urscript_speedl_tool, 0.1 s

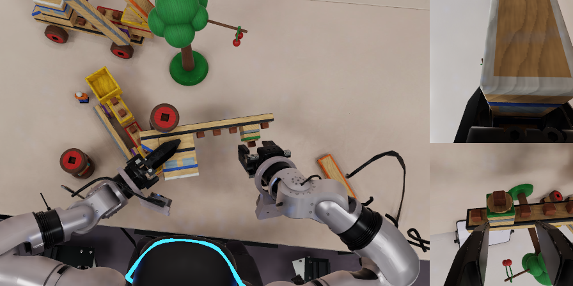R 71 756 203, -28 73 62, -96 -20 -19, 41. L -73 771 209, 77 2 64, -18 96 19, 31. Camera 917, 0 96 27, 100 0 0

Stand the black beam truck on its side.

speedl(in_tool([0.006, -0.008, 0.026, 0.06, 0.02, -0.09]), a=5) # right
rq_move(135) # right
speedl(in_tool([0.000, 0.000, 0.000, 0.00, 0.00, 0.00]), a=5) # left
rq_move(255) # left
